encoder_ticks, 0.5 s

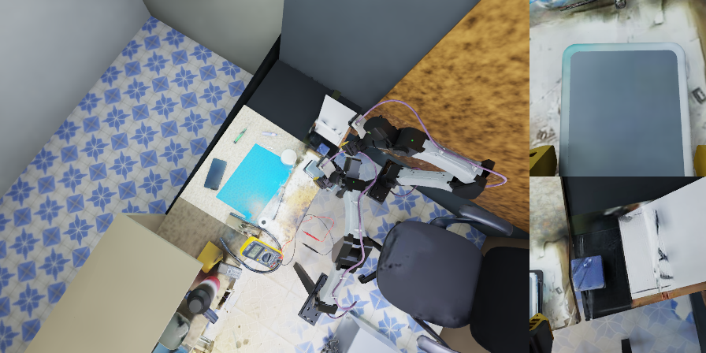R joints 2 61 57 -54 8 11, 266 -322 201, 54 -11 -83, -19 -98 1, 92. L joints -68 143 119 -47 -30 -54, 279 -173 42, 57 -9 -81, -16 -99 0, 70. Camera 389 137 1120, 9 -14 -99, -84 -54 0
2074,2737,2695,1435,2137,2173,92,1269,3671,3406,1515,1707,1436,70

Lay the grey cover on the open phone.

2073,2736,2703,1437,2131,2167,93,1280,3702,3436,1507,1717,1460,56
